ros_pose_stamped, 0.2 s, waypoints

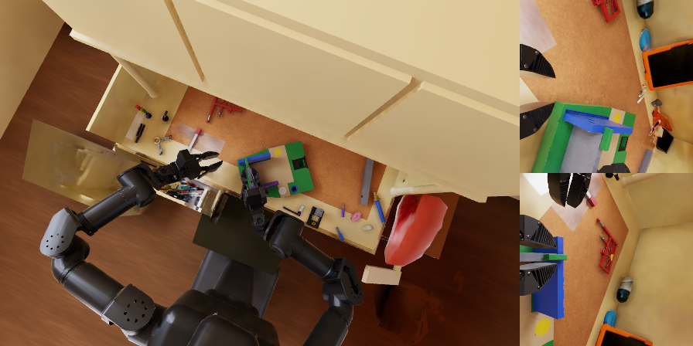R 509 129 140, 71 52 -47, 59 -81 0, 18. L 514 271 78, 62 -58 -53, -62 -77 11, 29. Camera 413 46 1126, 11 4 -99, 38 -93 0
right_pose: {position: {x: 0.5092, y: 0.1285, z: 0.1398}, orientation: {x: -0.814, y: -0.267, z: -0.490, w: 0.162}}
right_gripper: {position: 0.0176}
left_pose: {position: {x: 0.5141, y: 0.2710, z: 0.0784}, orientation: {x: 0.834, y: -0.266, z: 0.437, w: 0.207}}
left_gripper: {position: 0.0293}

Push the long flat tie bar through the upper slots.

right_pose: {position: {x: 0.5093, y: 0.1284, z: 0.1400}, orientation: {x: -0.814, y: -0.267, z: -0.490, w: 0.162}}
right_gripper: {position: 0.0191}
left_pose: {position: {x: 0.5181, y: 0.2845, z: 0.0797}, orientation: {x: 0.852, y: -0.249, z: 0.418, w: 0.192}}
left_gripper: {position: 0.0301}
